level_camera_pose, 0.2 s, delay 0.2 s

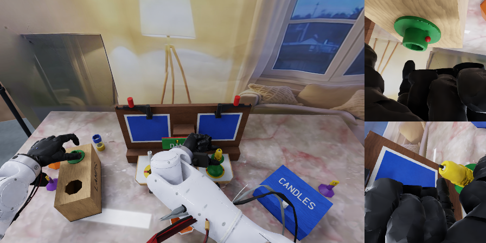R 120 556 410, 86 51 -6, -7 0 -100, 40, tips -22 -125 182, -18 -177 185, -18 -134 104, -4 -136 98, 14 -135 95. L -368 555 421, 78 50 37, -42 -1 91, 44, tips 0 125 198, 4 181 187, 1 131 108, 14 131 99, 30 132 94. Camera 723, 0 70 71, 100 0 0
R530639353586551494493500400040t500500500i500500500m500500500r500500500l500500500 L408639355578550537458499591044t500500500i500500500m500500500r500500500l500500500

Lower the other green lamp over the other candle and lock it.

R526631350585552495493500400042 L404645356578550537457499590046
